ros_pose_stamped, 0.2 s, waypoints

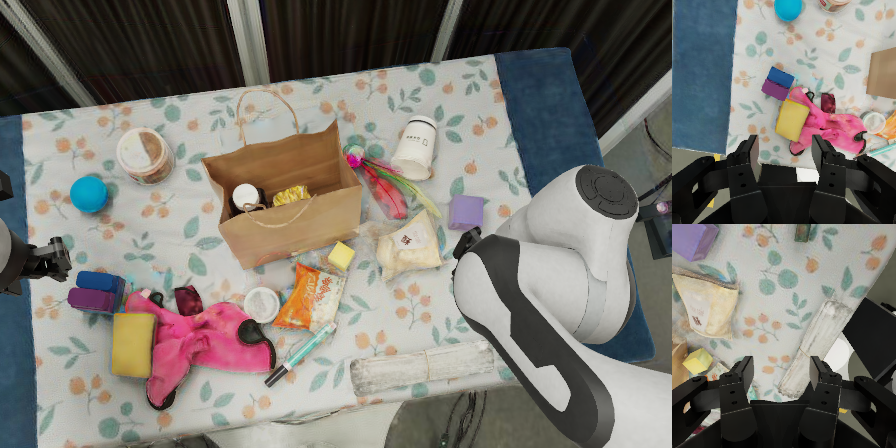R 354 -249 182, -14 24 -96, -89 -46 1, 51. L 377 318 323, 0 0 -100, 26 -97 0, 48. Camera 203 -45 1143, 26 -1 -96, -6 -100 0
right_pose: {position: {x: 0.3539, y: -0.2493, z: 0.1821}, orientation: {x: -0.845, y: 0.515, z: 0.124, w: 0.069}}
right_gripper: {position: 0.0506}
left_pose: {position: {x: 0.3775, y: 0.3176, z: 0.3230}, orientation: {x: 0.991, y: 0.132, z: -0.001, w: 0.002}}
left_gripper: {position: 0.0482}

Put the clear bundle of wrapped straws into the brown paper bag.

right_pose: {position: {x: 0.3101, y: -0.2759, z: 0.1472}, orientation: {x: -0.788, y: 0.595, z: 0.127, w: 0.094}}
right_gripper: {position: 0.0512}
left_pose: {position: {x: 0.3775, y: 0.3172, z: 0.3229}, orientation: {x: 0.991, y: 0.132, z: 0.001, w: -0.003}}
left_gripper: {position: 0.0491}
